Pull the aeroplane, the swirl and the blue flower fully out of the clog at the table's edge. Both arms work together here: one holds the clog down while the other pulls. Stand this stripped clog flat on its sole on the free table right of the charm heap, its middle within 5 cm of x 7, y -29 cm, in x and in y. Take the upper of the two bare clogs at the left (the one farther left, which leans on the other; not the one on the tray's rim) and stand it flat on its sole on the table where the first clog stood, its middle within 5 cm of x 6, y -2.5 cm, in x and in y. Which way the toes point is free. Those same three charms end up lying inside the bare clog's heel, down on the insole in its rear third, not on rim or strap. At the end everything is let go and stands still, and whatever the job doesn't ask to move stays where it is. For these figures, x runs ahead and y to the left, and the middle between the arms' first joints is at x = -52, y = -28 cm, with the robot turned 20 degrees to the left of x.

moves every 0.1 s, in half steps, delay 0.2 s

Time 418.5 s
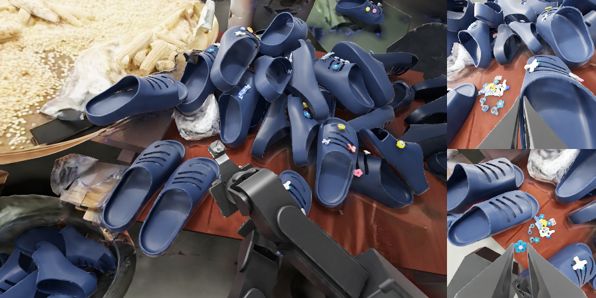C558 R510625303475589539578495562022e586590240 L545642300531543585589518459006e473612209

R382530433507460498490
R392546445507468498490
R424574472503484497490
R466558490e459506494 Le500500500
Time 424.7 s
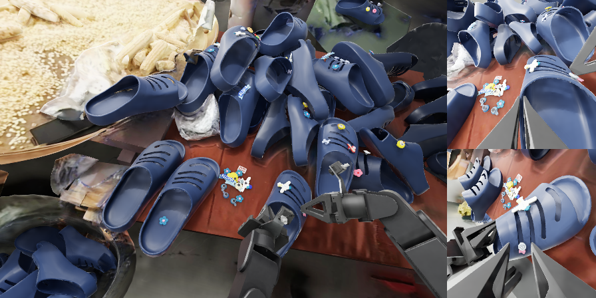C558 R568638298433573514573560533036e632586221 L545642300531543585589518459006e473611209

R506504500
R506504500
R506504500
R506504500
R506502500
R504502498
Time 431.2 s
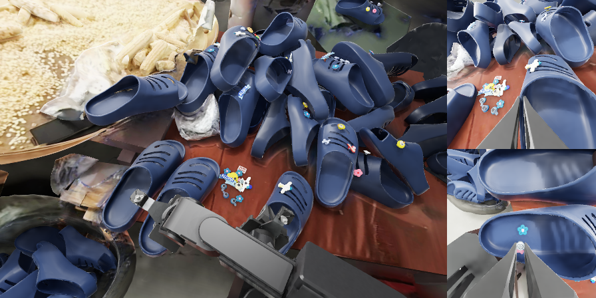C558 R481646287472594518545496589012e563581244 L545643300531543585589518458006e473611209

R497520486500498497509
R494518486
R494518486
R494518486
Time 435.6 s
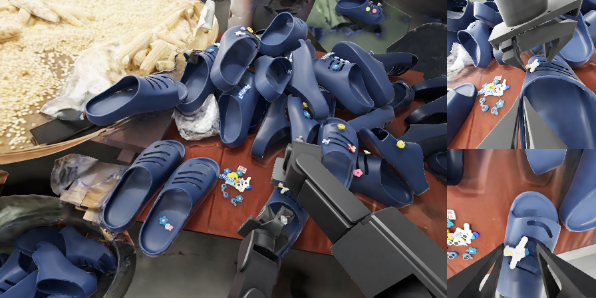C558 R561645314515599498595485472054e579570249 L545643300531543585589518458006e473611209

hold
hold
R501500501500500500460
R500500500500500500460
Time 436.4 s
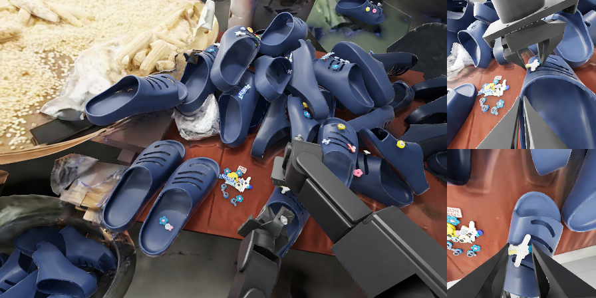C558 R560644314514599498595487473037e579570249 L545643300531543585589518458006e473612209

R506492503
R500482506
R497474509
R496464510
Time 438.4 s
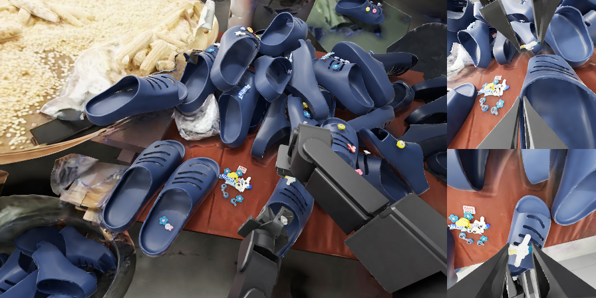C558 R559632316514599498595486473037e581563251 L545643300531543585589518458006e473612209

hold
hold
hold
R484496499503490503490 L501500501499500501514
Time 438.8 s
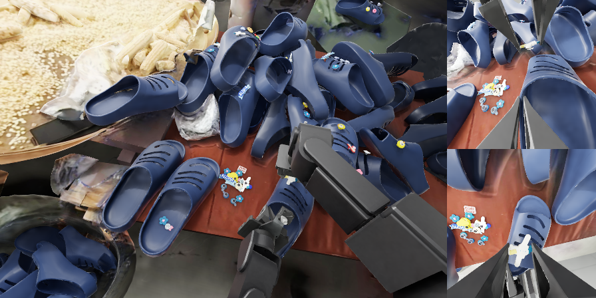C558 R559632316514599498595486473037e582563251 L545643300531543585589518458006e473612209

R469492498506480505490 L501500501499500501514
R445486495510462510490 L501498501500500500523
R426484491513452512490 L513470507507502496514
R416486484515448514490 L510444490508502497508
R413488481513446515490e520496499 L500436467506502497500
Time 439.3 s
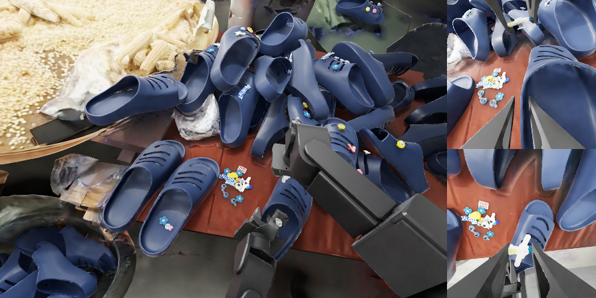C558 R553629317510599506599491490037e586563251 L543648298529547583589518459027e472613208

R417494474512446514490e518498498 L487434438510502490500
R434494476514448508490 L472452416507496487500e439532445
R416490467516452512490 L457478397505492483500e440546418
R401496453514456511490 L452478394512490478500
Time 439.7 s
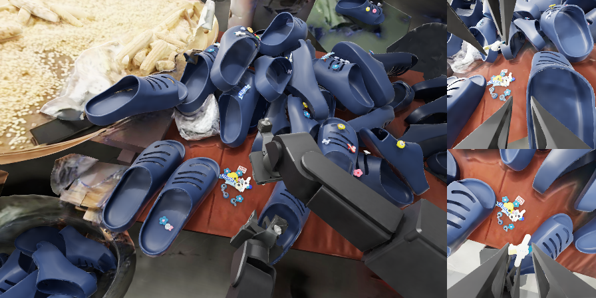C558 R536626314494598517596501528037e590562250 L538641291527545585591517462031e465615203

R385508430512454511490 L446484391509484476500
R381522413510456510490 L439484396509482476500
R377528403509454508490 L438492408515484478500
R365526398509452508490 L434508413518482484500
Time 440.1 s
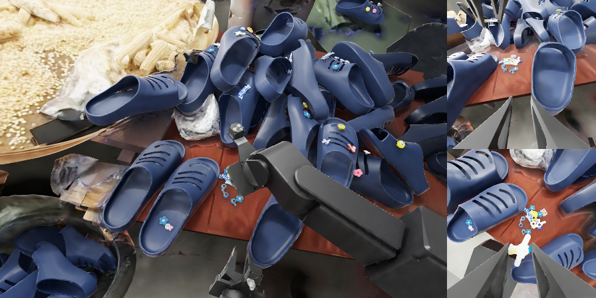C558 R520622308480595526584503554037e590564250 L525642270522539589596507473031e454624183

R366520401510454510490 L441526431515484490500
R373520402510454510490e443546490 L456530448514488494500
R381536410509458508490e437550488 L477510481510492495500e504508457
R382548416503462511490 L492498500e507504484
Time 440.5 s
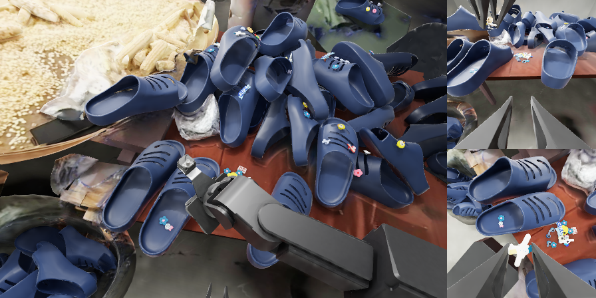C558 R497625292467591526563500578037e583568249 L513647253515526595599501485031e448629163

R407568453503478506490 L499492507
R435592488 L504488507
R470602502497504494490 L504488507
R485590505496504493490 L503488506
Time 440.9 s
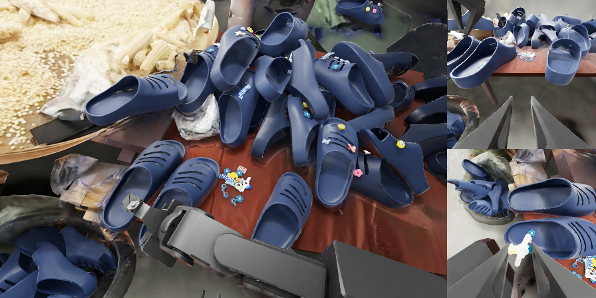C558 R476632280454586522544500590037e572575247 L510648251512525596599500487031e448630158

R489570503 L503488506
R490562502 L503490506
R491544492500500497514 L504490504
R494528486498500496507 L503494503
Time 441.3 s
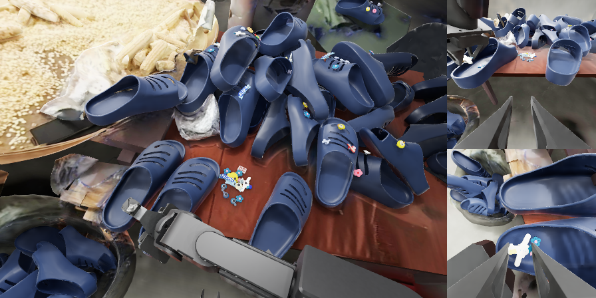C558 R473645283456587522545500589037e564579245 L510648252512525596599500488031e448630158

R490514485499498499505 L503496503
R488510486
R488510486
R488512486
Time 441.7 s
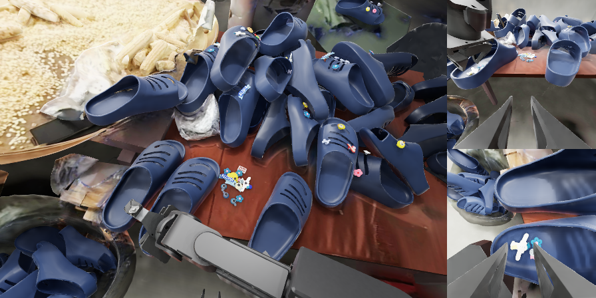C558 R474648283457587522546500589043e562580244 L510648252512524596599500488031e448630158

R490510488
R496508493
hold
hold
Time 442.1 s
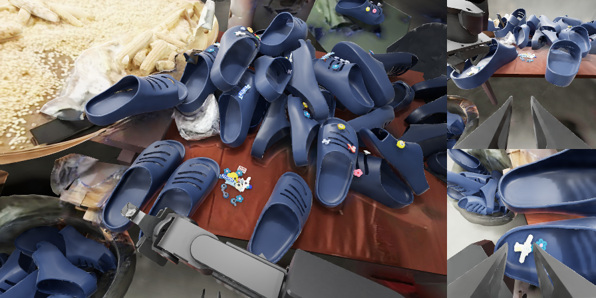C558 R472649282457588522545500589043e561581244 L510648252512524596599500488031e448630158

hold
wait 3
R503478497
R507456496
R513420493
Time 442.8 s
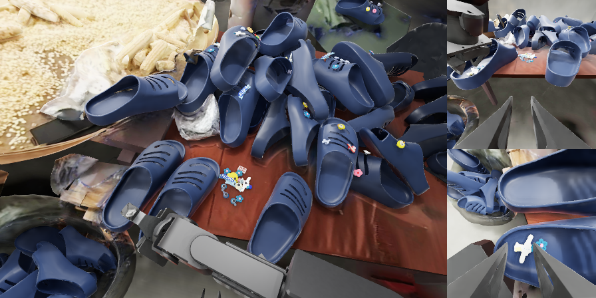C558 R473650282458588522546500589043e561581244 L510648252512524596599500488031e448630158

R524396501
R536392515503500506500
R533404509503500506500
R516442501
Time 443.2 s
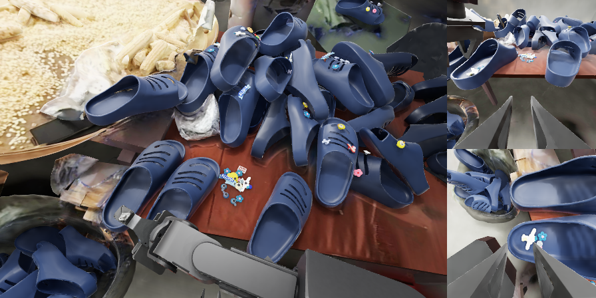C558 R474639278459589520545500590043e566578245 L510648252512524596599500488031e448630158

R507470501e517498502
R506484505e510502501
R506486508
R507496504
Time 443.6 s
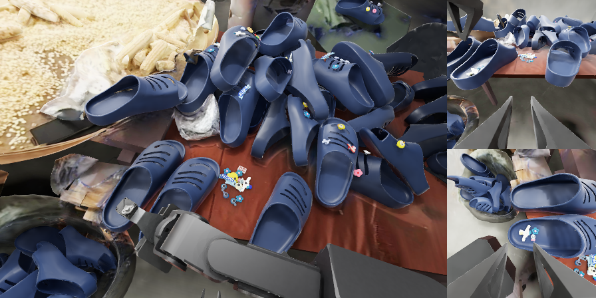C558 R476630278457588521544500590043e571575247 L510648252512524596599500488031e448630158

R507496504
R507498504
R507498504
R504498504
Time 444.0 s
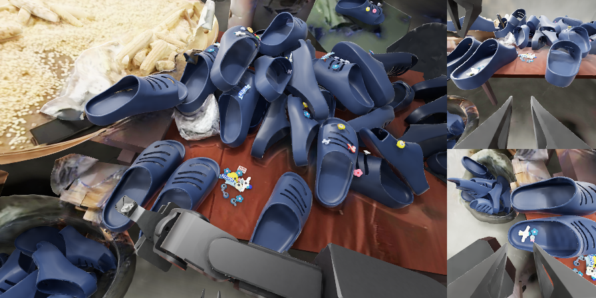C558 R476629278457588521544500590043e572575247 L510648252512524596599500488031e448630158

hold
hold
hold
hold
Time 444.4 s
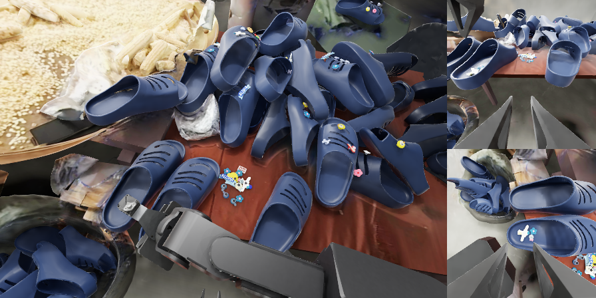C558 R477629279457588521545500590043e572575247 L510648252512524596599500488031e448630158

hold
hold
hold
hold
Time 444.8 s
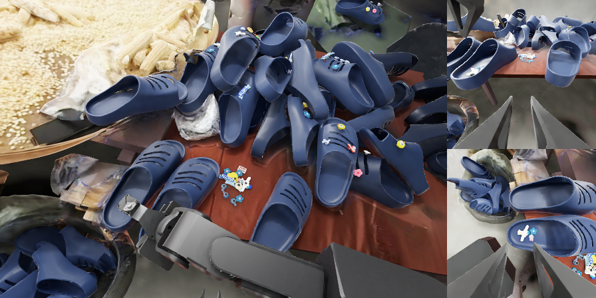C558 R477629279457588521545500590043e572575247 L510648252512524596599500488031e448630158

hold
hold
hold
hold
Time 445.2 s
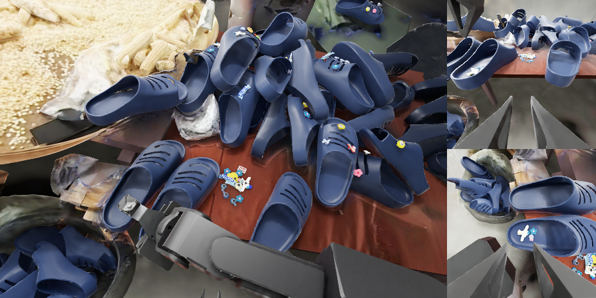C558 R477629279457588521545500590043e572575247 L510648252512524596599500488031e448630158

hold
hold
hold
hold
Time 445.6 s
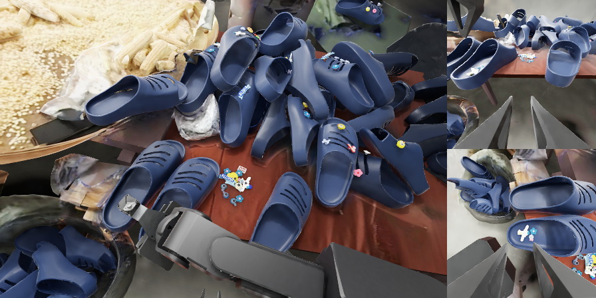C558 R477629279457588521545500590043e572575247 L510648252512524596599500488031e448630158

done
